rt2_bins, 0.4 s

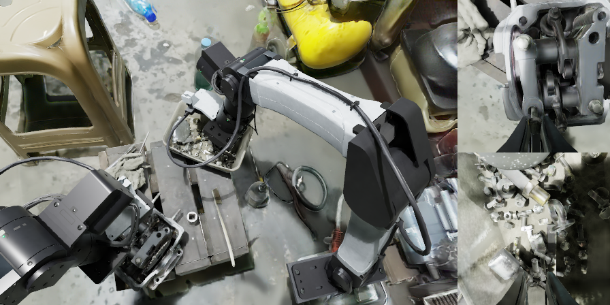R 317 -109 61, -8 19 -98, 68 -71 -19, 16. L 143 120 133, 10 -15 -98, -80 -60 1, 10. Camera 57 -2 716, 33 -18 -93, -21 -97 11

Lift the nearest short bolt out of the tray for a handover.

0 128 128 128 128 128 128 213 127 128 124 126 127 128 255
